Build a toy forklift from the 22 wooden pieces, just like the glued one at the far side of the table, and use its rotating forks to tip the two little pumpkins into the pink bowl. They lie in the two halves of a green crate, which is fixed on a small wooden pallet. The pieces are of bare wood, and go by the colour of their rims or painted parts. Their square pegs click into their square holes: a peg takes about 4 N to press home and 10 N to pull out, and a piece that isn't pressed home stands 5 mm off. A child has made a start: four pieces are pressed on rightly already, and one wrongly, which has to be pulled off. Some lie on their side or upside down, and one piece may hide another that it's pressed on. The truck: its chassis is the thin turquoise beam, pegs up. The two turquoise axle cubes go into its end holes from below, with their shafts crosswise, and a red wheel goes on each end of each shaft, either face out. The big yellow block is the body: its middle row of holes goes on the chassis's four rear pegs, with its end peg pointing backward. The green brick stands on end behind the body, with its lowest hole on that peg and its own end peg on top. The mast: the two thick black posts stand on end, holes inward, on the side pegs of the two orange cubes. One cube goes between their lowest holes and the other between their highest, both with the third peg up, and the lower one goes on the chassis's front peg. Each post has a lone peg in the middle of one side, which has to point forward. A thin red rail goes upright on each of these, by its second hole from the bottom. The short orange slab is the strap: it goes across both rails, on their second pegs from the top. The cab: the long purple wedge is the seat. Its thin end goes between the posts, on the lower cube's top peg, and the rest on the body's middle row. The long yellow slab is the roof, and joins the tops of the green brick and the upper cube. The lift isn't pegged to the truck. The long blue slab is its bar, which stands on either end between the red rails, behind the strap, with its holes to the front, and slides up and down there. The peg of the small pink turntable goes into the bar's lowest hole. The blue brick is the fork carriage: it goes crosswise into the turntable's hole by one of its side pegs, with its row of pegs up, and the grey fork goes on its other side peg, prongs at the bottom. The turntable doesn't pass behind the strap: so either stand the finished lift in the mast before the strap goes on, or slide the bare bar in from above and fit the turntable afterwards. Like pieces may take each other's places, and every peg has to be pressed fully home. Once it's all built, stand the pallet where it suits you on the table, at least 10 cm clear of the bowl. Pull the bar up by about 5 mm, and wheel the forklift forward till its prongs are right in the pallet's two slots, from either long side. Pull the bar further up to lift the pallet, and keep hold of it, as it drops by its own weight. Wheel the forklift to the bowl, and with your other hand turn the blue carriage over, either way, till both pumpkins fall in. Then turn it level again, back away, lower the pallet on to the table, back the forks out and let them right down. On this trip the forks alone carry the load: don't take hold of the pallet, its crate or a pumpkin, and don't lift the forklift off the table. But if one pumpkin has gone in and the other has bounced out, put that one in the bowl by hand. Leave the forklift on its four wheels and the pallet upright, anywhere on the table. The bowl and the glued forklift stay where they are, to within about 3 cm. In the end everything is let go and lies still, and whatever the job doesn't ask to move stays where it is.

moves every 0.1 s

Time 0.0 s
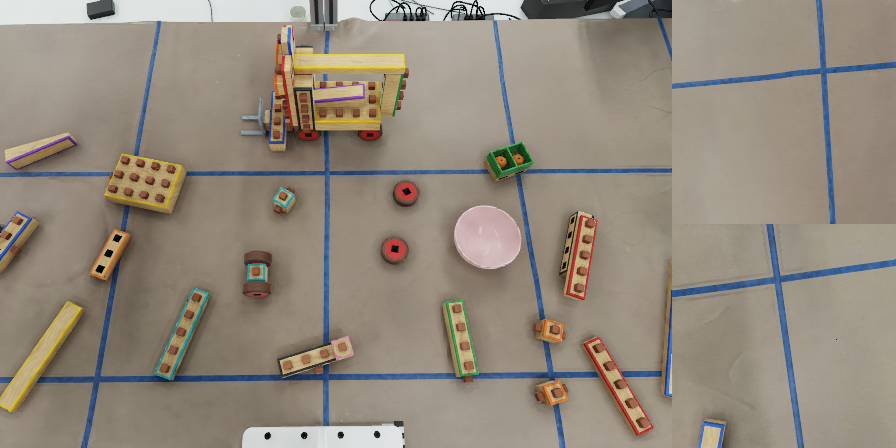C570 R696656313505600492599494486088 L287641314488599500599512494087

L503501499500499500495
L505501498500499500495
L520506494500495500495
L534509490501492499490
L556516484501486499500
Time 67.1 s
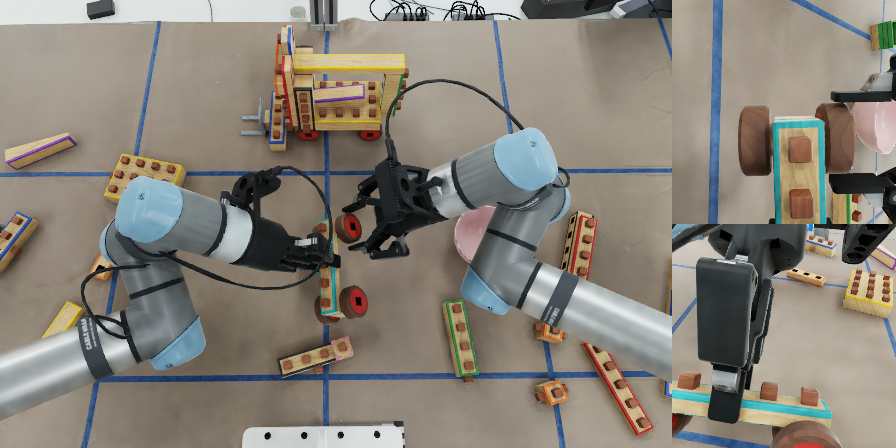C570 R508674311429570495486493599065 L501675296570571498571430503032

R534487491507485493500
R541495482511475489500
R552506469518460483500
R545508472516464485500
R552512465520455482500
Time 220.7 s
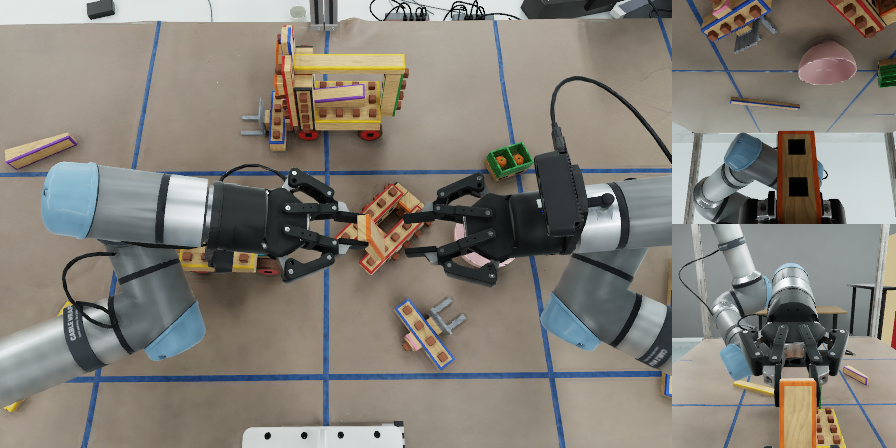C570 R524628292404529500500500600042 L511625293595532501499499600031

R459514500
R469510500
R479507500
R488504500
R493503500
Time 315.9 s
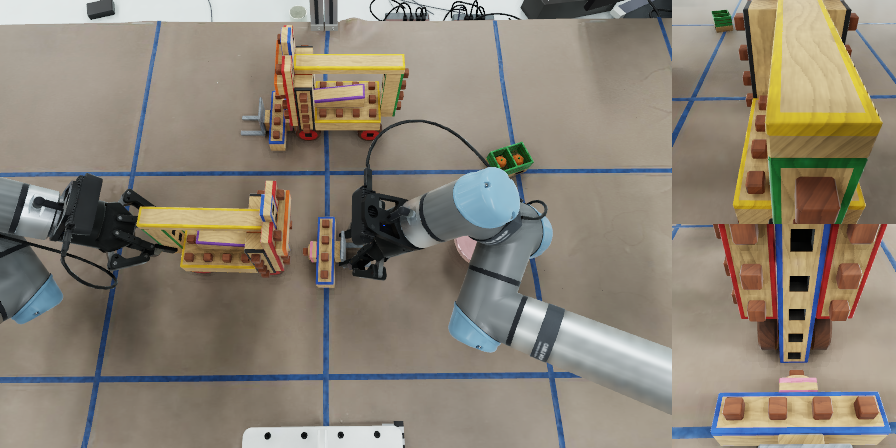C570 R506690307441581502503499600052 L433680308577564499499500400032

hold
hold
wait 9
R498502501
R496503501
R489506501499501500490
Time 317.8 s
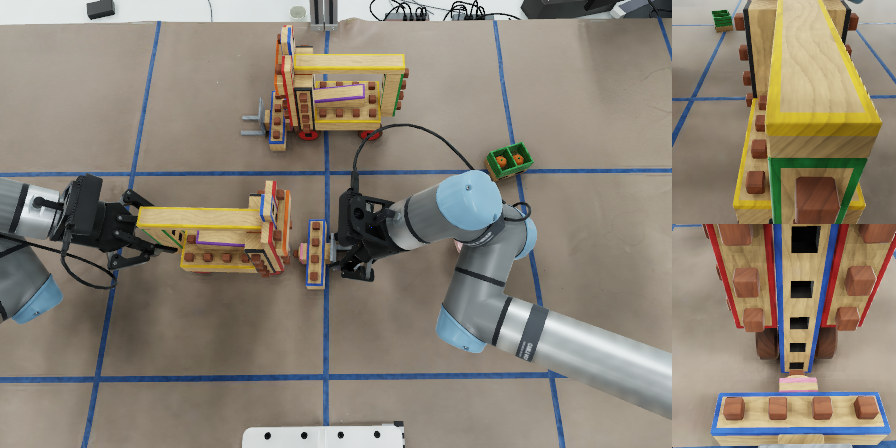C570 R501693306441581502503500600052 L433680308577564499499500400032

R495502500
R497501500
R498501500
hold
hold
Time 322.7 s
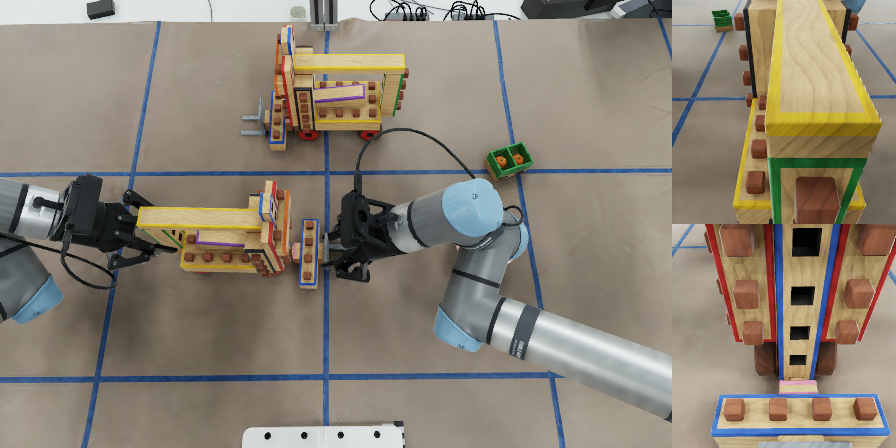C570 R498693307434575503503499600052 L433680308577564499499500400032

hold
hold
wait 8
R497500500500499501490
R496500500500499502490
R494501500500499503490
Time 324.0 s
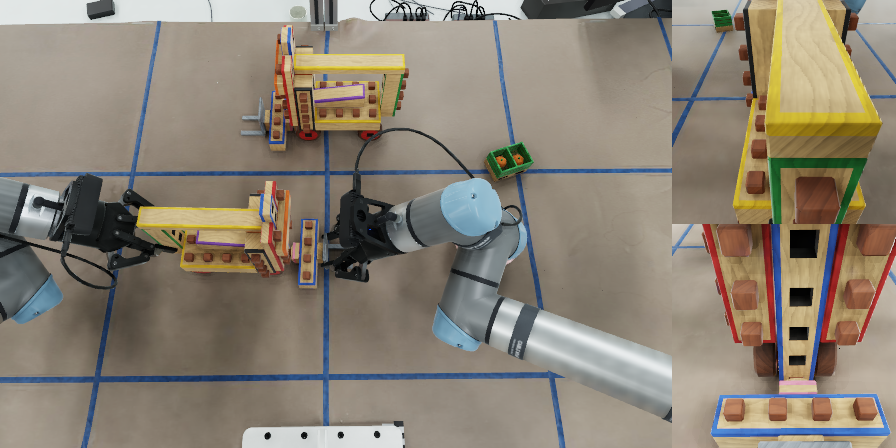C570 R497693307434575503503499600052 L433680308577564499499500400032

R494503501500499504490
R494503501500499504490
R494502501500500503490
R496502500
R497502500
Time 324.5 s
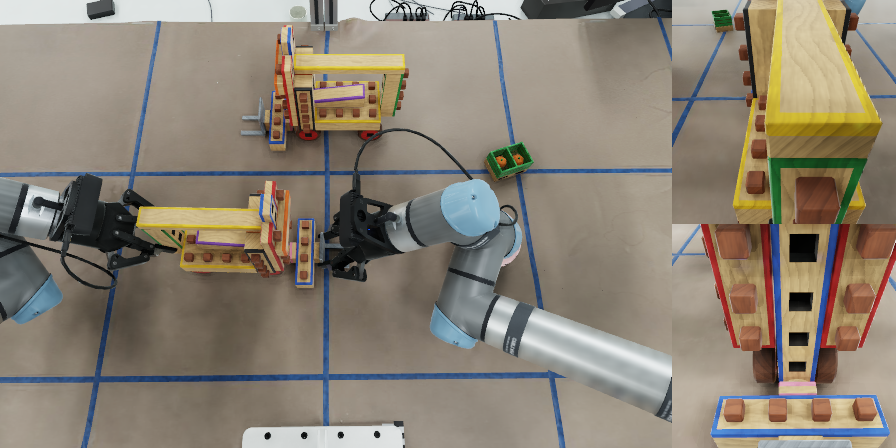C570 R496694307431572502502499600052 L433680308577564499499500400032

R498502500
R498502500
R499502500
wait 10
R499501500
R500500501
R500499501
hold
hold
hold
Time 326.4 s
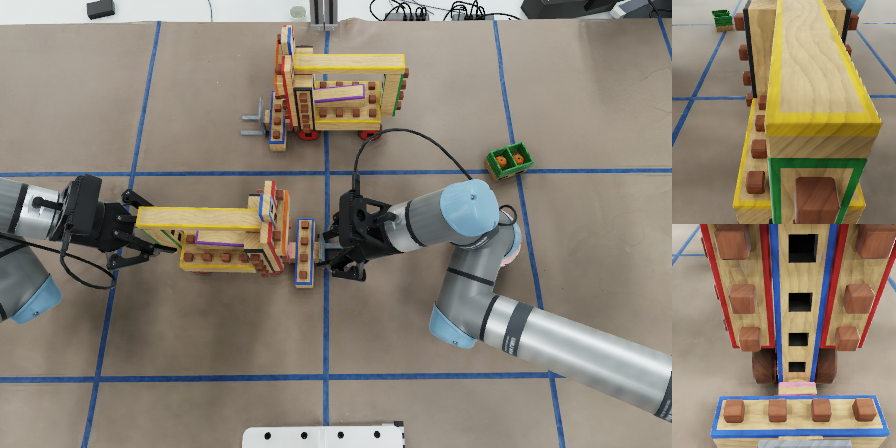C570 R496694307431572502502499600052 L433680308577564499499500400032

hold
hold
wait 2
R500499501500500500514 L500500500500500500514
R500500501500500500514 L500500500500500500514
R500500501500500500514 L500500500500500500514
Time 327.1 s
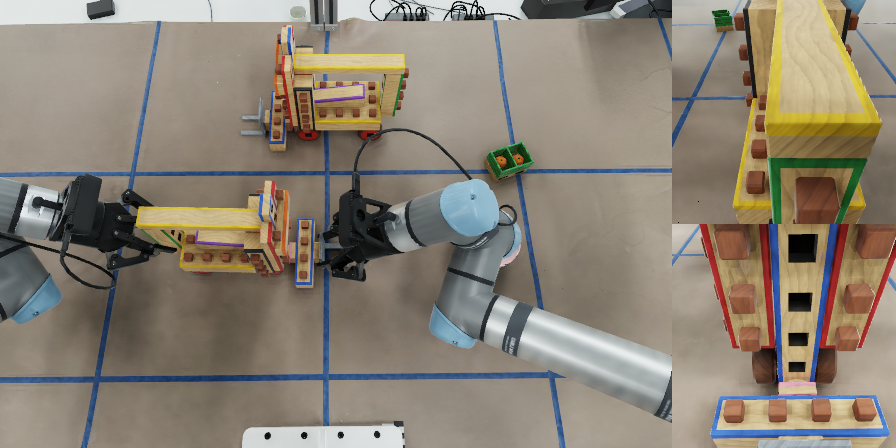C570 R496694307431572502502499600052 L433680308577564499499500400033

R500500501500500500514 L500500500500500500514
R502497501500500500514 L498498500500500500513
R505496501 L497497500
R516486501 L487489500
R527476501 L478481500
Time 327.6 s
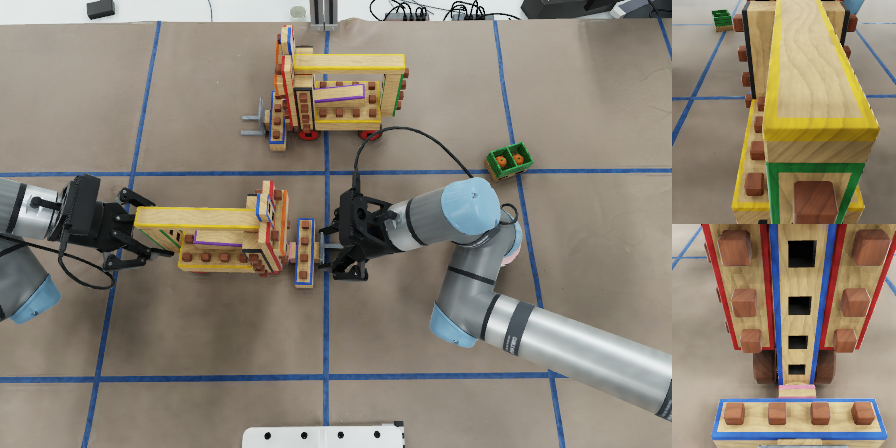C570 R496692307431572502502499600066 L432680308577564499498500400046

R539474506500499497500 L472460501
R548475511501498495500 L468442501
R562481523501496490500 L480407501500500501500
R574486532502494486500 L493378500500500502500
R586490541502492482500 L510350499500500503500
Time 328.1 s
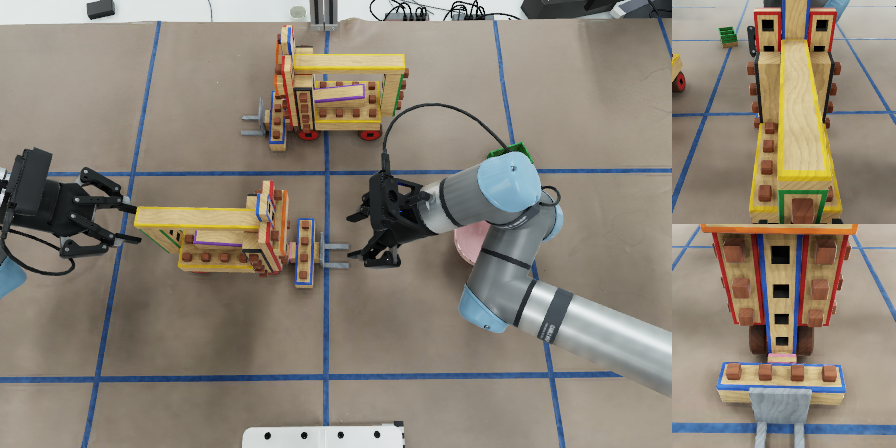C570 R509686311435576501500499600066 L425663308576564499498500400046

R595492547503491479500 L523330498500500504500
R601492551503490477500 L531339497500500504500
R604492553503490476500 L535353496500500505500
R606492554503490476500 L538385495500500505500
R606492554503490476500 L539412496500500505500
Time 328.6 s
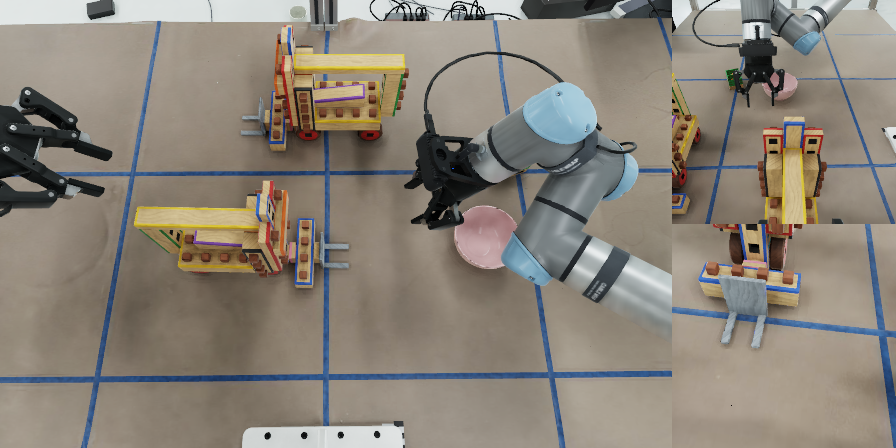C570 R540683328456590498488496599066 L434615308573568499499500400046

R607492554503490476500 L540435496501500504500
R607492554503490476500 L540449497501501504500
R607492554503490476500 L540457498501501504500
R607492553503490476500 L541462498501501504500
R603492551503490477500 L541479498500500505500
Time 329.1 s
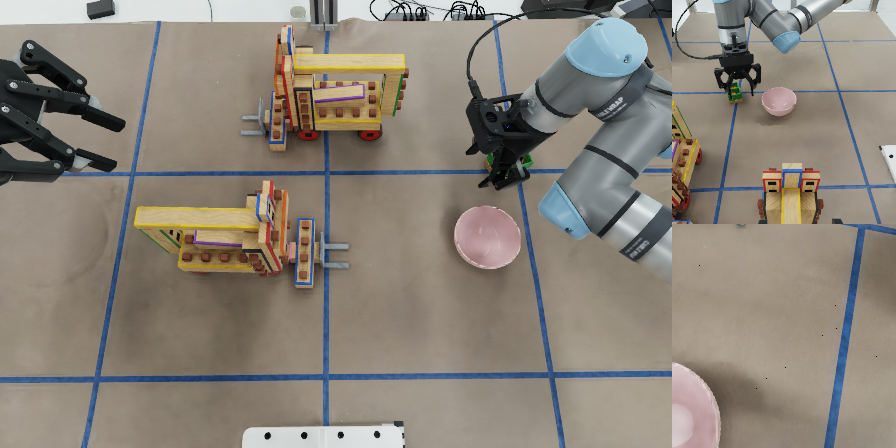C570 R571681345479598499476496597066 L446599308570572499498500400046

R598492549503491478500 L541496498500500505500
R581494541502492481500 L542532498500500505500
R566495533501494485500 L542563498500500505500
R545497522501496490500 L539588499501500504500
R529498514500498493500 L537605499501500504500
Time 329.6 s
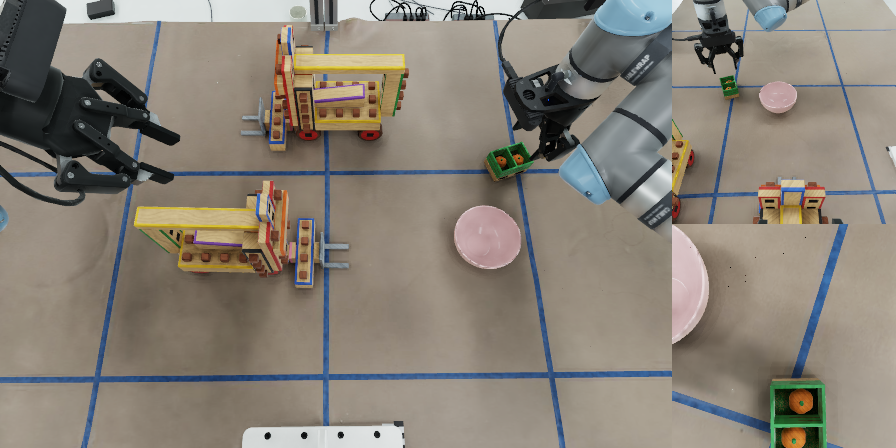C570 R593679356497600500469499595066 L457607307566575499498500400046

R517499508500499496500 L530595499501500503500
R510500504 L522581499
R506500502 L514556499
R504500501 L508535499
R502500501 L504519499
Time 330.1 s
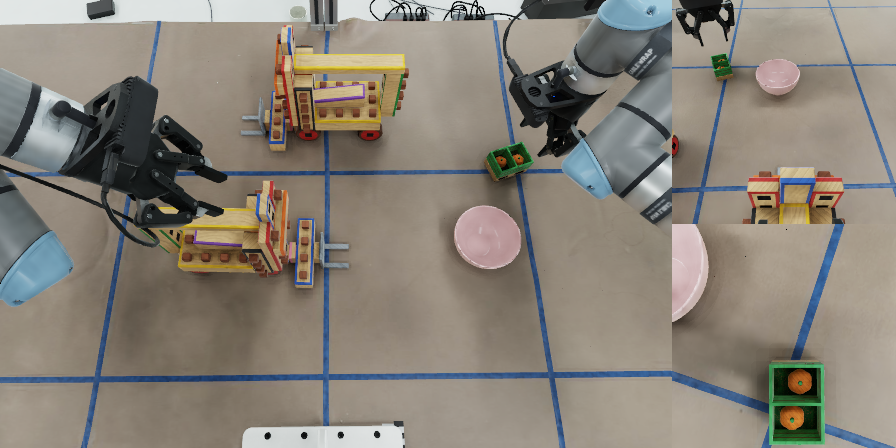C570 R597679358500600500468500595066 L465632307565576499498500400046

L502510500
L501505500
L500502500
hold
hold
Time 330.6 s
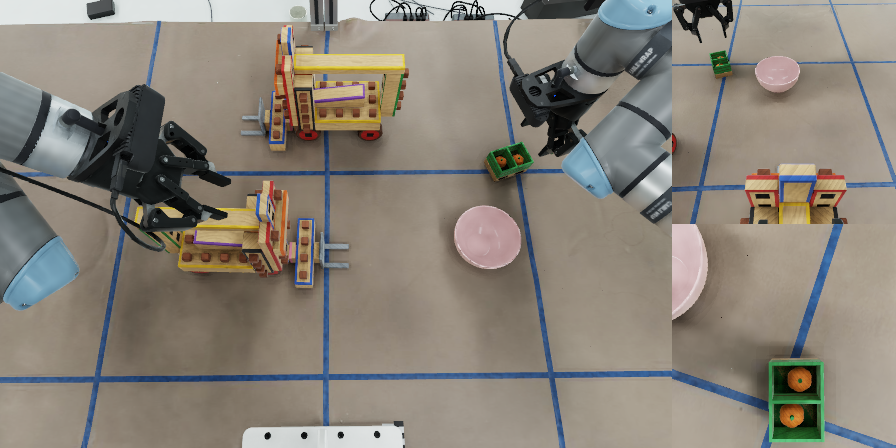C570 R597679358500600500468500595066 L465634307564576499498501400046

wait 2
R497506498 L507499500
R494511498 L513499500
R486528495 L529501499501499499500
R479543493501500500500 L544504499
R480549493 L541513499
R483551494 L534520499
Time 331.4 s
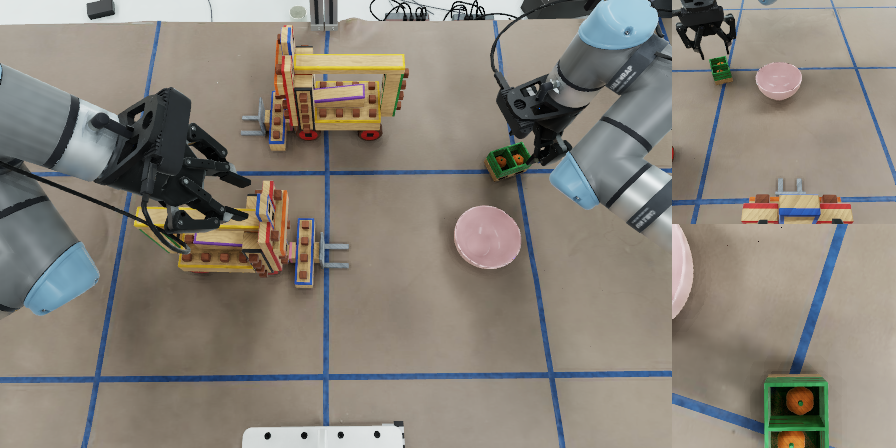C570 R593687357500600501468499595066 L473635307565576500499501400046

R489541495 L523520499
R493531496 L514518499
R496520497 L508512500
R498512498 L504507500
R499507499 L503504500
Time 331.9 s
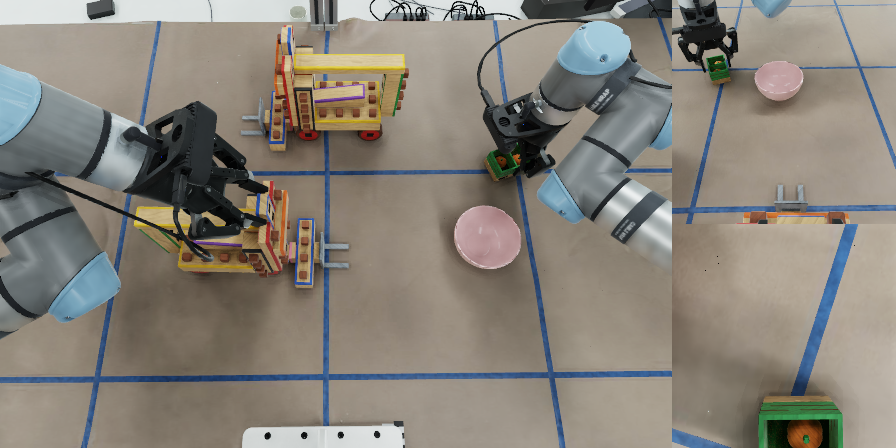C570 R591696356500600501468499595066 L477640307565576501499501400046

R499504499 L502502500
R499502499 L502501500501500499460
L502500500501500499460
L501500500501500499460
hold
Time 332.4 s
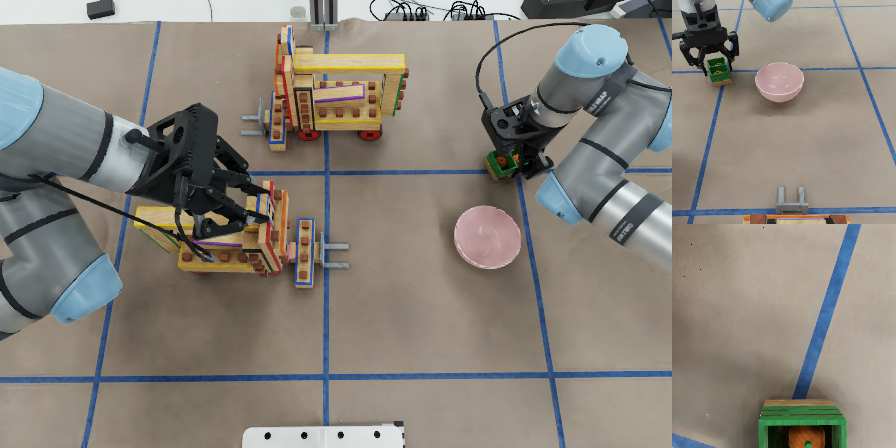C570 R591697356500600501468499595066 L478640307566576501499502400034

L500500500500500500465
L499500500500500500468
L499500500500500500468
L499500500500500500468
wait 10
R500501500500500500460
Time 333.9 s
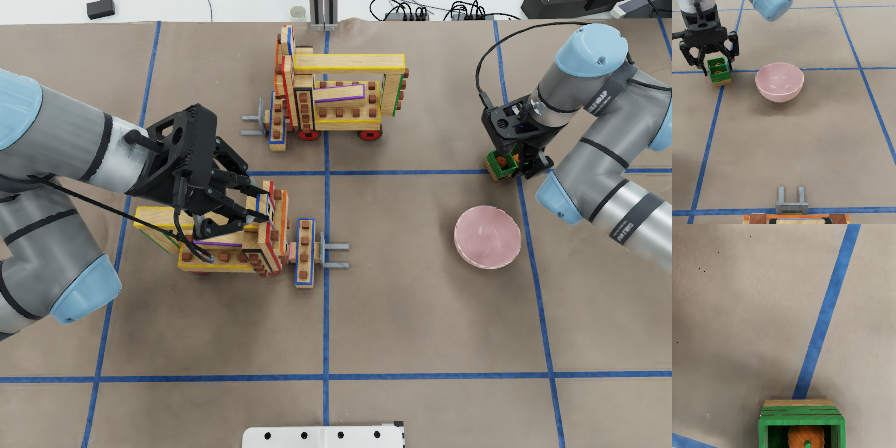C570 R591696356500600501468499595066 L478640307566575501499502400032

R500501500500500500460
R500501500500500500460
hold
R500500500500500500460
R500500500500500500460
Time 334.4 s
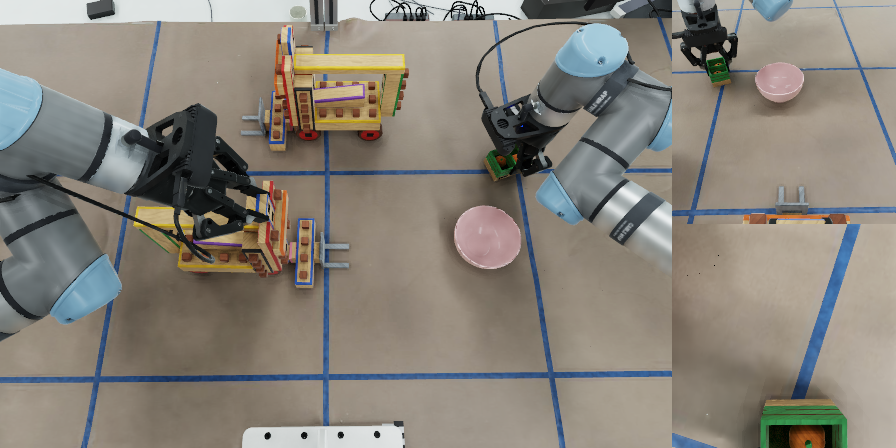C570 R591696356500600501468499595051 L478640307566575501499502400032

R500500499500500500460
R500500499500500500460
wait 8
R499495500
R499491500
R499478500
R499466500
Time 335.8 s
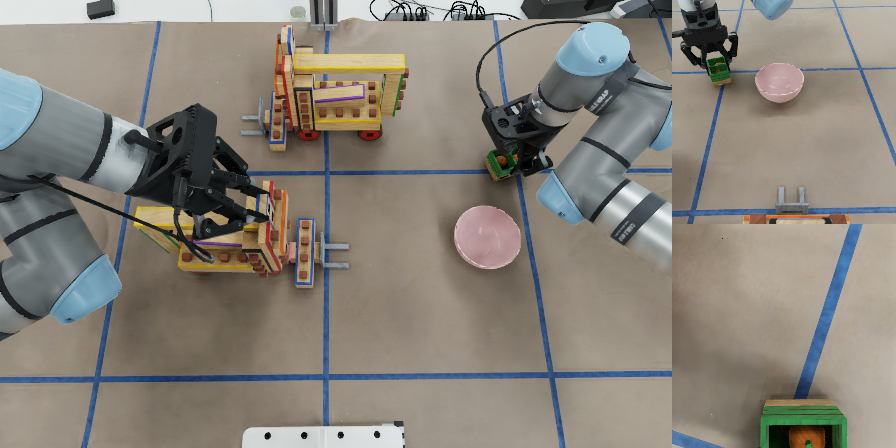C570 R591694355500600501468499595051 L478640307566575501499502400032

R492451496500507500490
R484441490500513500490
R466439478500527500490
R451440467500539500490
R435453457500550500490
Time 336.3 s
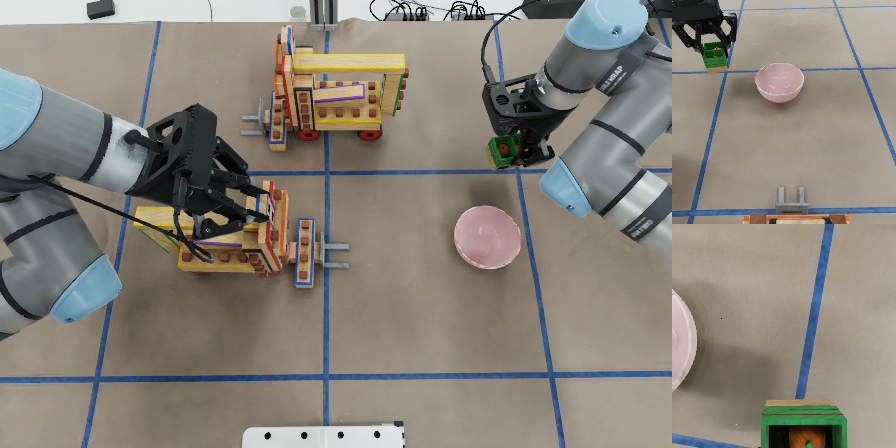C570 R586680352500600501482499598051 L478640307566575501499502400032

R423466448500558501490
R414482444500564501490
R410493441500567501490
R408502440500568501490
R407506439500569501490
